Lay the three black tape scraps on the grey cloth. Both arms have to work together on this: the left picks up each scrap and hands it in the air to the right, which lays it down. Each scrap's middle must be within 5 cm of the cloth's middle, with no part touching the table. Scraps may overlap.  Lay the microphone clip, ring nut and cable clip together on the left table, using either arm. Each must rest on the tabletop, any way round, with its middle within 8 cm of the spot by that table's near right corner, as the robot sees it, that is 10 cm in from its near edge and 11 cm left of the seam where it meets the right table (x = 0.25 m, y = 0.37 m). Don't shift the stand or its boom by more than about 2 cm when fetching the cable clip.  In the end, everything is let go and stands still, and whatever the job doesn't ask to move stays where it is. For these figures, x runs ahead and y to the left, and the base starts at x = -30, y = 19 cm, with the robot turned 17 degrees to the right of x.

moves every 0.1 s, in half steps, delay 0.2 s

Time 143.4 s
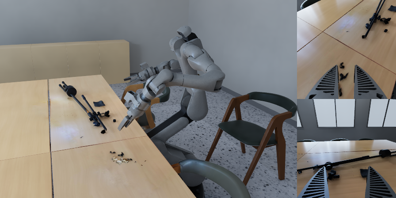C520 R452650758408532477475499597119e620612776 L467668592453584527556505582049e591584591 E500539

L483480432461582456500e296380487
L485472441466574459500e307372492
L496472429457594447500e250322524
L505472419447608438500e214302556
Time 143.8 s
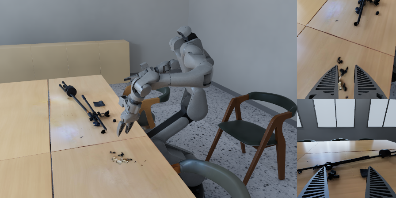C520 R452650758408532477475499597119e620612776 L466675591470591529572502569049e573578589 E500539

L517472401435624434500e185294592
L522478380423626441500e215290595
L526480352412624453500e247290597
L526492336408612472500e308296582
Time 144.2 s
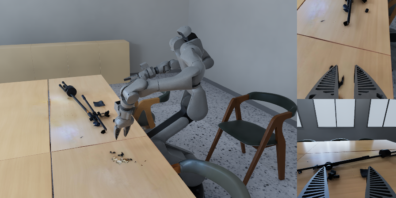C520 R452650758408532477475499597119e620612776 L462686602483591539584493554049e557579589 E500539

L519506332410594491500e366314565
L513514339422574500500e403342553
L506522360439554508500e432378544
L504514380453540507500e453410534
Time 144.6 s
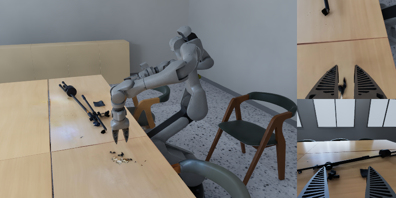C520 R452650758408532477475499597119e620612776 L463695602502597523597493524049e539571592 E500539

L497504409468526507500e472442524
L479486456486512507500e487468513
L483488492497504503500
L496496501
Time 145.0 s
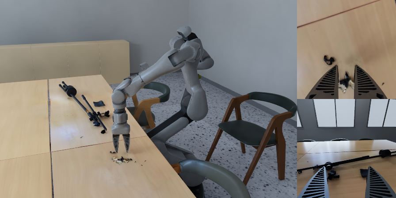C520 R452650758408532477475499597119e620612776 L465700586502600500600498506049e531560597 E500539

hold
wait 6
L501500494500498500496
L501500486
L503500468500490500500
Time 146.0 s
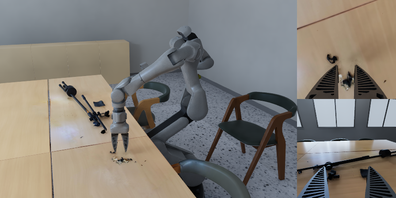C520 R452650758408532477475499597119e620612776 L463699586501600499600499505049e530559598 E500539

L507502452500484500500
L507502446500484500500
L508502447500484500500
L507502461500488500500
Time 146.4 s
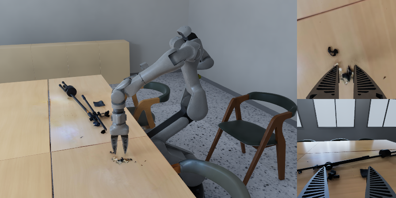C520 R452650758408532477475499597119e620612776 L464699579500600499599500512045e531560597 E500539

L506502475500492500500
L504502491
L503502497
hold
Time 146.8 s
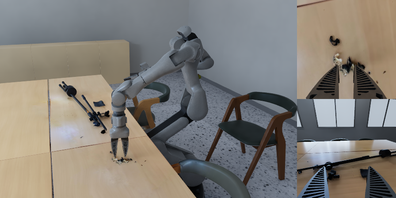C520 R452650758408532477475499597119e620612776 L464699572500600499598500519045e530561597 E500539

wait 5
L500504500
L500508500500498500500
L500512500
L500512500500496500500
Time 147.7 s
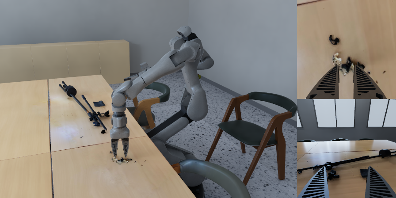C520 R452650758408532477475499597119e620612776 L465699572500600499598500520045e530562597 E500539

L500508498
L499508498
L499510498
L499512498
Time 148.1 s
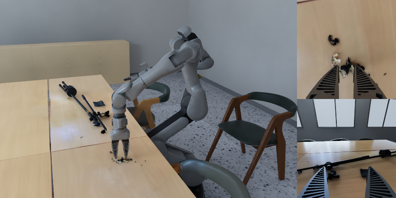C520 R452650758408532477475499597119e620612776 L465701572501600500598499521045e530563597 E500539

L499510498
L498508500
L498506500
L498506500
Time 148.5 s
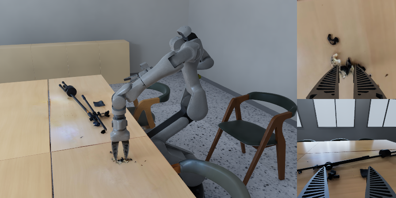C520 R452650758408532477475499597119e620612776 L465703572501600500598499522045e529564598 E500539

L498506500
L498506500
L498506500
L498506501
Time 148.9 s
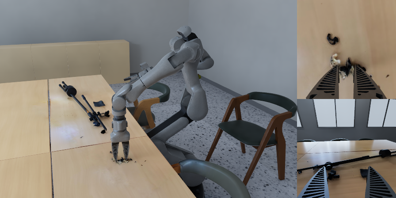C520 R452650758408532477475499597119e620612776 L465704572501600500598499522045e528564598 E500539

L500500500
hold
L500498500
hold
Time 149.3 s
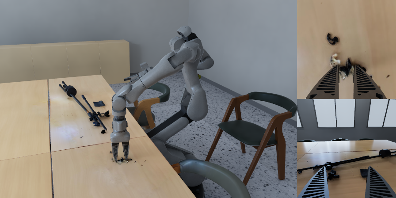C520 R452650758408532477475499597119e620612776 L465705572501600500598499522045e528565598 E500539

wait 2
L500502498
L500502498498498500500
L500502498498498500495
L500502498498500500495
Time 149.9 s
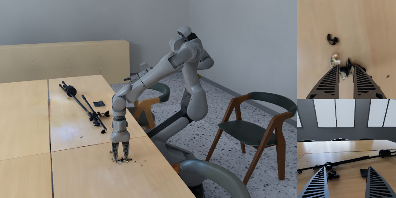C520 R452650758408532477475499597119e620612776 L465705572501600500598500522045e529564598 E500539

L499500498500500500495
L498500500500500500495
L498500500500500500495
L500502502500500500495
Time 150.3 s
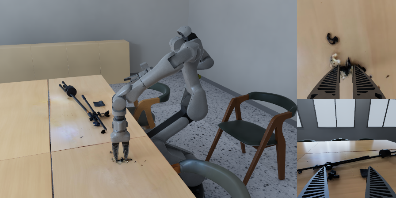C520 R452650758408532477475499597119e620612776 L466705572501600499597499522039e529564598 E500539

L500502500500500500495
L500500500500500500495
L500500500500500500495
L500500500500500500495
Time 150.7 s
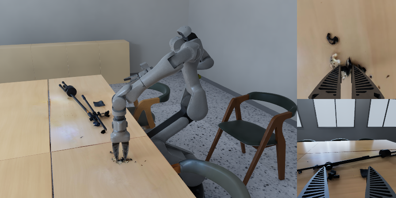C520 R452650758408532477475499597119e620612776 L466705572501600499597499522031e528564598 E500539

L500500500500500500495
L500500500500500500507
hold
hold
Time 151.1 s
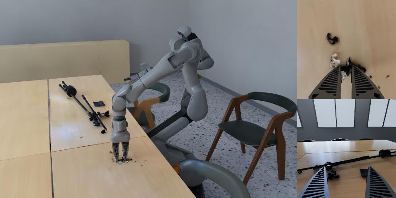C520 R452650758408532477475499597119e620612776 L466705572501600499597499522031e528564598 E500539

hold
R500504492497498497460 L500484500
R500506482495496495460 L500470498
R497512460486490490460 L500446502
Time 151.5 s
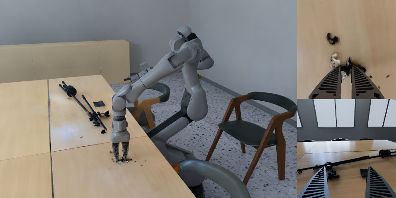C520 R452651757408532477475500597110e619613776 L465704572501600499597499522031e529564598 E500539

R496516439479484485460 L498430510500502502500
R493524416472478479460 L484436552504508511500
R489526397467472476479e400612499 L475452589508512516500
R487532374457466471495e358630491 L469462614511516521500
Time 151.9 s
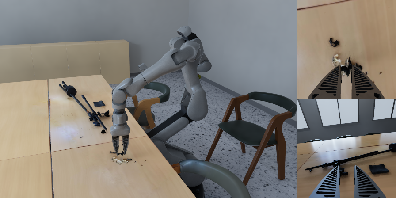C520 R453655747414537465467513594035e613622776 L465695575500600500598500520031e534559596 E500539

R485538355452462466500 L469468622511516523500
R483540346449460463500 L470470629511516523500
R480536341447458463500 L470472629511518523500
R477534355454464467500 L470472629511518521500
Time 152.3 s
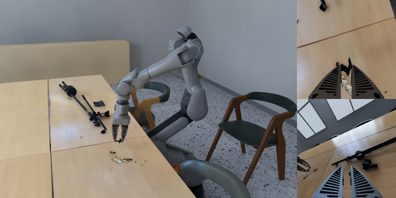C520 R454665718436540434454549574022e587644773 L459688599486599508599513510031e544554592 E500539

R479528364461468472500e382526497 L471474631511518521500
R477520396477480484500e427514505 L469474630511518521500e512516494
R468524433491494494500 L471474631511518521500e503516495
R478510456 L484488630512516519500
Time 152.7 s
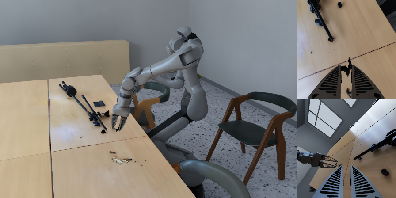C520 R453671688463528411454578543022e561653768 L451681626471594519596529499031e548555591 E500539

R482506473 L480482631511518521500
R488502489e492502517 L478482620510518519500
R493500496e496502526 L480484610508516516500
R498502501 L485488589507512512500
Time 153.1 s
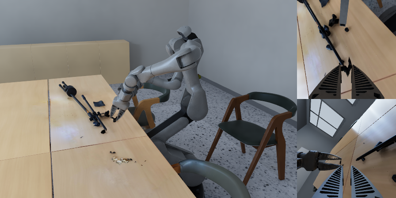C520 R450674680465526410455580540022e556653767 L445676653460586531589544491031e546557591 E500539

L491492574506510510500
L495498546505506505500
Re500500527 L499500529503504503500
Re500500527 L501500515
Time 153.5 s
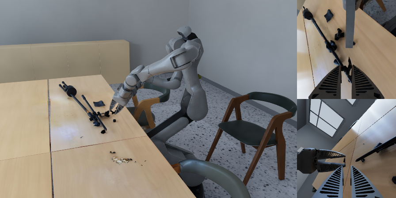C520 R449674680465526410455579541022e556654770 L441673669455581538584553486031e541557593 E500539

R499508506 L502500509
L501500504
L501500504
hold
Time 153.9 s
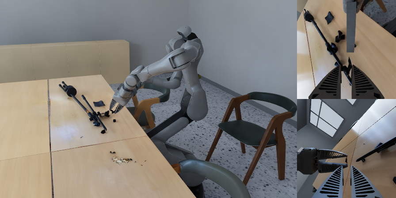C520 R449673680465526410455580540022e556654772 L441673672455580539583554486031e539557593 E500539

hold
hold
hold
hold
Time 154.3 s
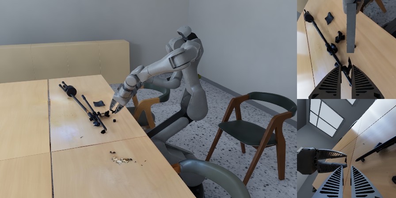C520 R449674680465526410455580541022e556654773 L441673672455580540583554486031e539557593 E500539

hold
R498502489
R496506481
R491506477
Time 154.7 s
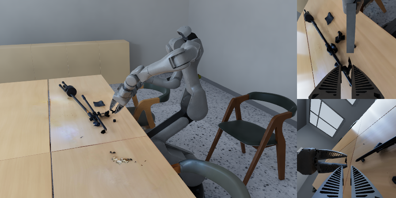C520 R449674680465526410455580540022e556654773 L441673672455580540583554486031e539557593 E500539

R485504478e486502505
R484502480e484502508
R483502484
R487500485
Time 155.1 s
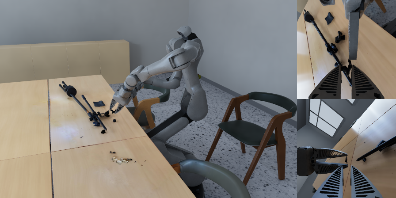C520 R449676675465526410456580540022e555654772 L441673672455580540583554486031e539557593 E500539

R489498487
R491498494
R492498500e492500506
R492498500501500502478e492500508
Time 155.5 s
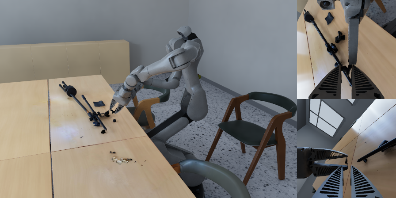C520 R448676672465526410456580540022e554654772 L441673672455580540583554486031e539557593 E500539

R494496501500500502478
R494494499500500500495
R496496501
R498496501
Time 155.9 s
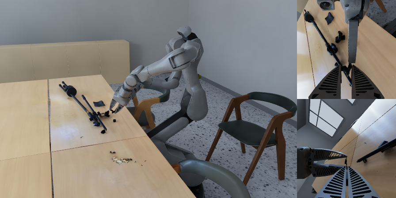C520 R447677672465526410455580540002e553654773 L441672672455580540583554486031e539557593 E500539

R498496501
hold
hold
hold
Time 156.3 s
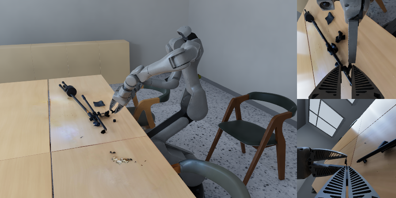C520 R447676672465526410455580541002e553654772 L441672672455580540583554486031e539557593 E500539

hold
L502502500500500500518
L502502500498500500518
L502502499498500500512
